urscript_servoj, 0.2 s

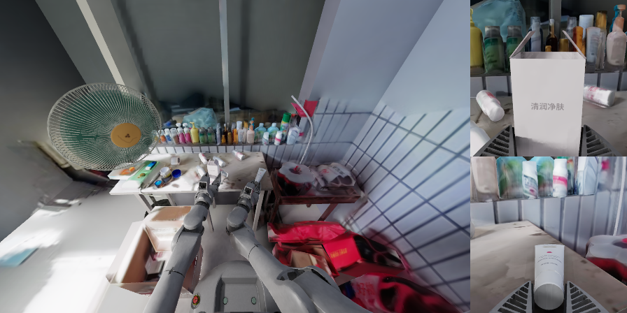R joints -45 17 -23 -49 -2 21 -51, 618 -108 19, 88 -41 -25, -42 -91 0, 31. L joints 67 -1 6 -98 3 2 1, 622 151 92, 98 -9 -20, -9 -100 0, 65. Base. Camera 54 25 678, 78 0 -62, 0 -100 0
servoj([-0.7914, 0.2935, -0.3929, -0.8533, -0.0408, 0.3632, -0.8978]) # right
rq_move(190) # right
servoj([1.1751, -0.0222, 0.1082, -1.7135, 0.0519, 0.0410, 0.0175]) # left
rq_move(116) # left
set_base([0.000, 0.000, 0.0000])

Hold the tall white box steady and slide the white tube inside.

rq_move(229) # right
servoj([1.1782, -0.0132, 0.1104, -1.7482, 0.0650, 0.0666, 0.0175]) # left
rq_move(122) # left
